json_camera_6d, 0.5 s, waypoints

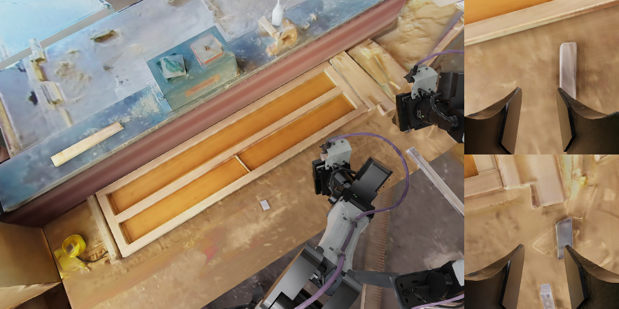R 491 -109 880, -10 -30 95, 95 -31 0, 46. L 250 50 854, -18 -47 87, 96 -28 5, 41. Camera 899, -8 -33 -94
{"right": {"position": [0.491, -0.109, 0.880], "rotation": [-0.290, -0.903, -0.316, 0.952, -0.307, 0.003], "gripper": 0.046}, "left": {"position": [0.250, 0.050, 0.854], "rotation": [-0.215, -0.840, -0.497, 0.960, -0.276, 0.050], "gripper": 0.041}}

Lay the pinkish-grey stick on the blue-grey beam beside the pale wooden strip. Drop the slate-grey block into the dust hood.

{"right": {"position": [0.514, -0.115, 0.889], "rotation": [-0.337, -0.905, -0.258, 0.930, -0.362, 0.056], "gripper": 0.046}, "left": {"position": [0.275, 0.030, 0.858], "rotation": [-0.213, -0.801, -0.560, 0.960, -0.277, 0.031], "gripper": 0.042}}
